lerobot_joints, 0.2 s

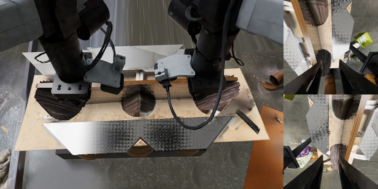R joints 31 108 97 -81 0 -61, 296 -133 142, -3 -3 -100, 100 4 -4, 38. L joints -32 107 95 -80 -1 59, 291 134 140, -2 3 -100, -100 0 2, 44. Camera 58 6 547, 49 -2 -87, -3 -100 1
{"right_j1.pos": 31.0, "right_j2.pos": 108.4, "right_j3.pos": 97.3, "right_j4.pos": -81.4, "right_j5.pos": 0.4, "right_j6.pos": -61.4, "right_grip.pos": 38, "left_j1.pos": -31.7, "left_j2.pos": 106.9, "left_j3.pos": 94.9, "left_j4.pos": -80.1, "left_j5.pos": -0.9, "left_j6.pos": 58.6, "left_grip.pos": 45}

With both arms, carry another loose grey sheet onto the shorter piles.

{"right_j1.pos": 31.6, "right_j2.pos": 106.9, "right_j3.pos": 87.9, "right_j4.pos": -75.2, "right_j5.pos": -2.3, "right_j6.pos": -59.5, "right_grip.pos": 38, "left_j1.pos": -32.2, "left_j2.pos": 105.3, "left_j3.pos": 85.8, "left_j4.pos": -74.6, "left_j5.pos": 2.0, "left_j6.pos": 56.7, "left_grip.pos": 44}
